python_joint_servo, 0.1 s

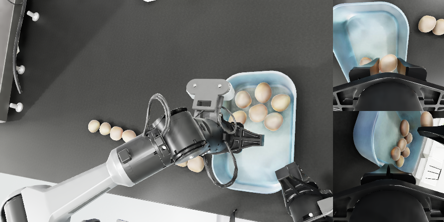R joints 64 79 -10 50 -35 66, 206 -106 70, 71 41 -57, 48 31 82, 0. L joints -53 111 -85 10 68 -53, 261 14 92, 16 6 -99, 4 100 7, 36. Camera 172 -218 693, 19 53 -83, 12 -85 -52
right.servo_j([1.115, 1.381, -0.176, 0.879, -0.604, 1.147])
right.gripper.move(0.000)
left.servo_j([-0.921, 1.933, -1.482, 0.169, 1.179, -0.933])
left.gripper.move(0.036)

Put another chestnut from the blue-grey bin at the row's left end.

right.servo_j([1.110, 1.383, -0.175, 0.885, -0.583, 1.141])
left.servo_j([-0.881, 1.891, -1.416, 0.165, 1.165, -0.836])
left.gripper.move(0.017)
